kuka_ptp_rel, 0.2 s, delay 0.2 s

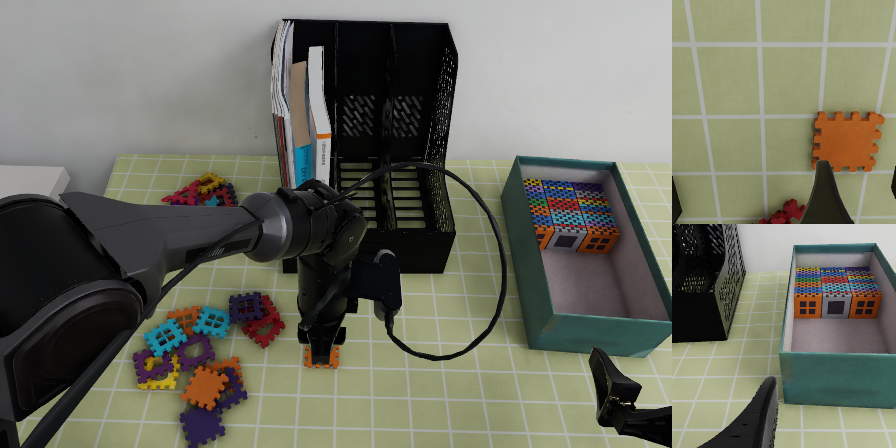R joints 1 -1 0 0 26 3, 169 -293 151, 93 2 -36, 1 -100 -5, 100. L joints -46 112 -73 -1 57 47, 251 45 48, -3 2 -100, -100 1 3, 35. Camera -55 34 629, 65 -1 -76, 1 -100 1

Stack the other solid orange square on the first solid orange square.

L: PTP_REL {A1 1.75, A2 -5.17, A3 2.79, A4 -0.59, A5 1.97, A6 5.43}
L: GRIP(56.4)
